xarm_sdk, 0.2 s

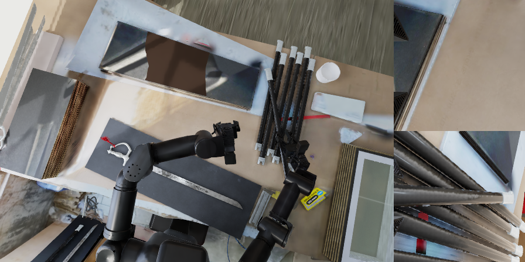R 698 -394 51, 73 35 -59, 43 -90 -1, 45. L 607 -47 243, 42 -1 -91, -38 91 -18, 59. Camera 417 52 1190, 11 4 -99, 31 -95 0
right.set_servo_cartesian([698.5, -393.7, 50.7, -179.2, -54.0, 25.0])
right.set_gripper_position(373)
left.set_servo_cartesian([606.5, -46.6, 242.7, -168.5, 22.5, -152.9])
left.set_gripper_position(489)

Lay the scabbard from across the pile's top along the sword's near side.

right.set_servo_cartesian([701.2, -390.5, 38.2, -179.2, -54.0, 25.1])
right.set_gripper_position(367)
left.set_servo_cartesian([606.7, -46.8, 242.9, -168.5, 22.5, -152.9])
left.set_gripper_position(492)
